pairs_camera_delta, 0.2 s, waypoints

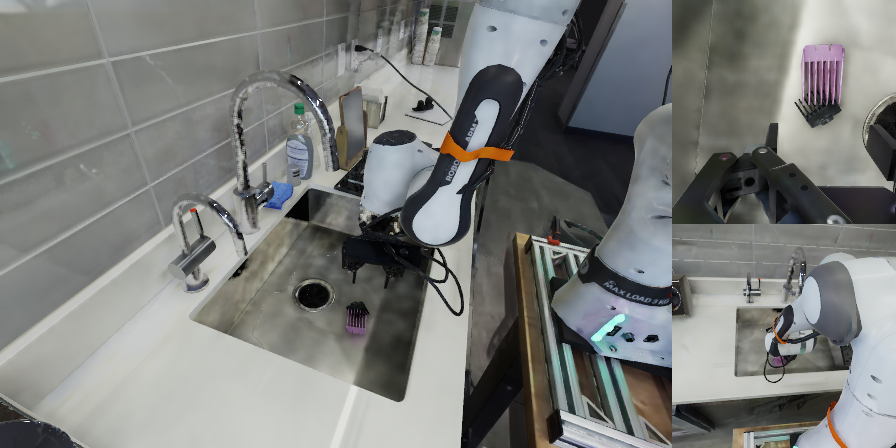R 78 131 741, -5 80 60, -99 -13 9, 68. Camera 688, 5 -80 -60

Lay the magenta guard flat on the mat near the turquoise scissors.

position x=-16 y=+16 z=+1 rotation rx=-0.4 ry=+1.1 rz=+0.5 grip=-1
